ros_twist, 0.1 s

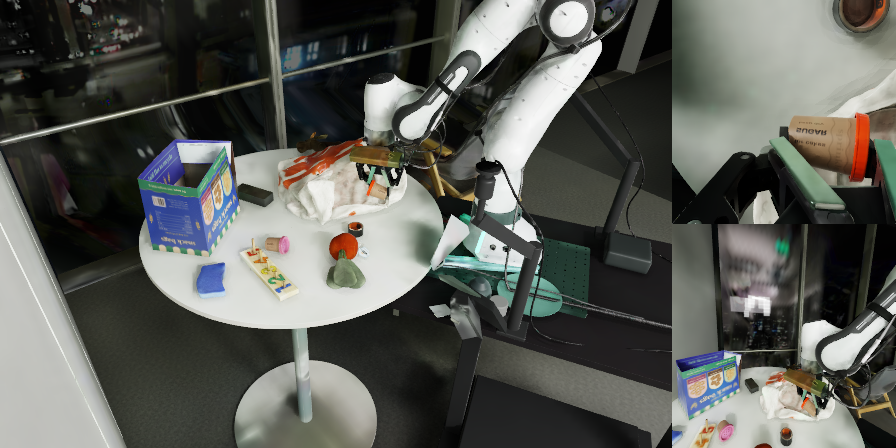R 320 62 96, 0 -6 -100, 99 12 0, 52. Camera -122 1255 873, 36 -73 -58, -90 -44 -1

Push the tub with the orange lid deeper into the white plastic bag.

twist: {linear: {x: 0.079, y: -0.001, z: -0.004}, angular: {x: -0.04, y: -0.17, z: -0.12}}
gripper: {position: 0.012}
